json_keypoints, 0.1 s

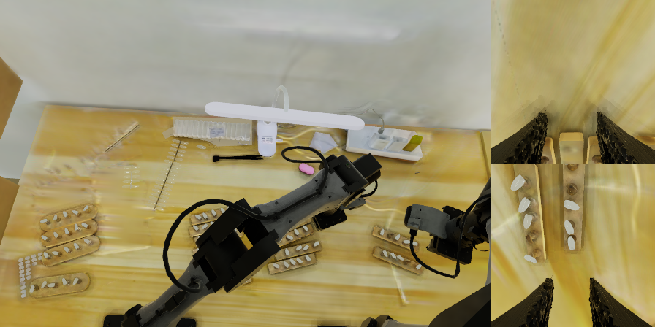R 214 -383 80, -1 1 -100, 94 -34 -1, 33. L 283 -139 13, 0 0 -100, -91 -41 0, 45. Camera 52 34 854, 39 1 -92, 5 -100 1
{"right": {"points": [214.7, -384.6, 199.8, 189.0, -373.8, 80.1, 238.9, -391.8, 79.5]}, "left": {"points": [283.0, -139.4, 133.4, 253.1, -152.0, 13.4, 312.1, -125.7, 13.4]}}

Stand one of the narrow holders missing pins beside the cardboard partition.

{"right": {"points": [214.6, -384.5, 200.0, 188.5, -373.6, 80.3, 239.3, -391.9, 79.8]}, "left": {"points": [279.5, -131.3, 146.4, 254.7, -149.5, 26.1, 313.1, -123.4, 27.0]}}
